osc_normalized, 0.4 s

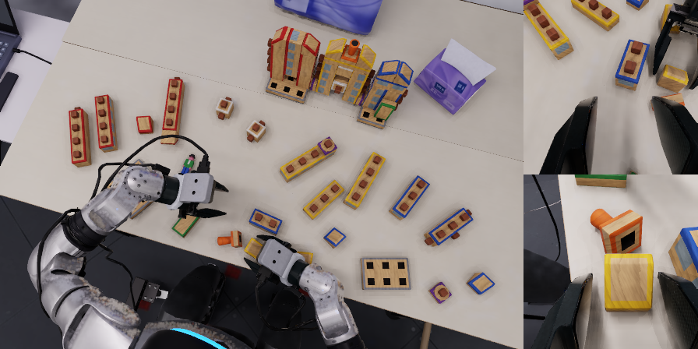R 212 30 18, 8 85 -52, 100 -9 0, 49. L 259 120 107, 29 -73 -62, -94 -34 -4, 40. Camera 137 -22 857, 26 12 -96, 43 -90 0

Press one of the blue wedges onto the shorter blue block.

[-0.002, -0.021, 0.027, 0.003, 0.002, 0.002, -0.19, -0.002, 0.002, -0.008, 0.000, 0.009, 0.004, 0.04]
